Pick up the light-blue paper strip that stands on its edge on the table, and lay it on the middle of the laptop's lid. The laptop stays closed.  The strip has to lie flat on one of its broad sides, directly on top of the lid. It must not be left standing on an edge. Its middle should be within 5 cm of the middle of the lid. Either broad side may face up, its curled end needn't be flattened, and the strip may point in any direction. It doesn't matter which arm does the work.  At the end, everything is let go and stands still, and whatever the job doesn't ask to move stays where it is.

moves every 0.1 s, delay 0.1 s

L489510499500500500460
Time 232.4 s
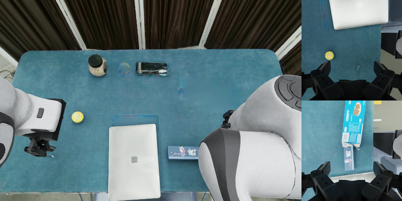C568 R553647272501600496493496400085e544560157 L429642281501600501493501400085e419561162

L478521498500500500460
L468531496500500500460
L471528497500500500466
L469531496500501501476
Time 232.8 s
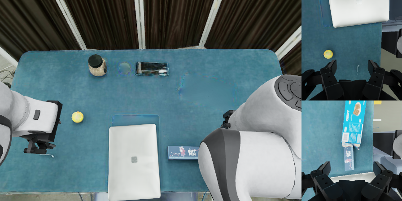C568 R553647272501600496493496400085e544560157 L425646280501600500494500400058e419560162

L467533497500501501486
L463537497501501501495
L470530497
L470532496
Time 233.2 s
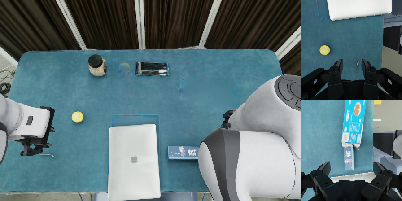C568 R553647272501600496493496400085e544560157 L417654280502600500494500400038e419560164

L469533496
L465538496
L472531496
L472533495
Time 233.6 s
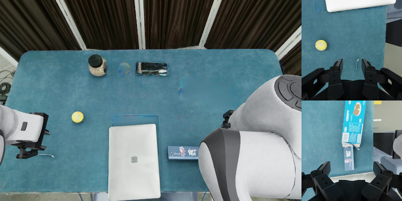C568 R553647272501600496493496400085e544560157 L409662279502600501494501400038e419558166

L471535496
L467540496
L473532496
L473535495499501502500
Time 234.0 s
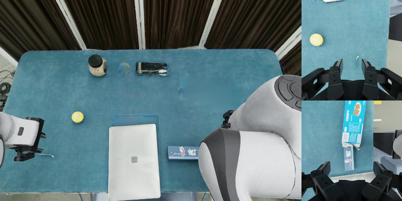C568 R553647272501600496493496400085e544560157 L402671278502600501494501400038e419556172

L473537496
L470542496
L475534495
L475537494
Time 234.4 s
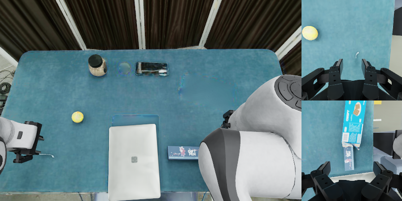C568 R553647272501600496493496400085e544560157 L396680278501600501495501400038e418554180

L475539495
L474542495
L478536495
L480534495
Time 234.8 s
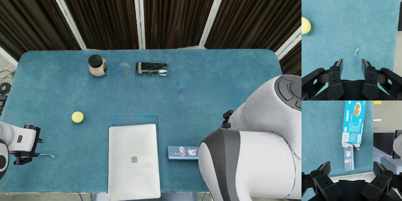C568 R553647272501600496493496400085e544560157 L390689277501600501495501400038e416553190

L483530496
L485527497
L487524497
L489521498
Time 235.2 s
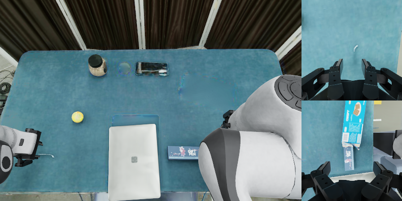C568 R553647272501600496493496400085e544560157 L386697276500600500494500400038e414552200

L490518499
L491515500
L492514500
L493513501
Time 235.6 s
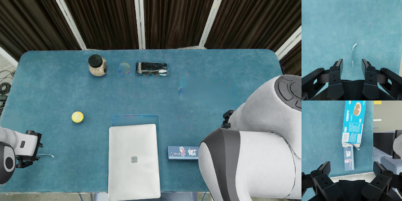C568 R553647272501600496493496400085e544560157 L384701275500600500494500400038e413553206

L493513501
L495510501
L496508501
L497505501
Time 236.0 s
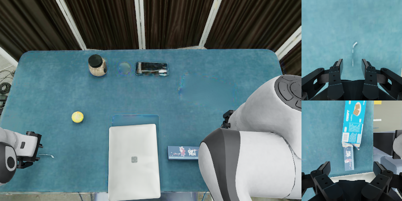C568 R553647272501600496493496400085e544560157 L383704275500600500494500400038e413553209

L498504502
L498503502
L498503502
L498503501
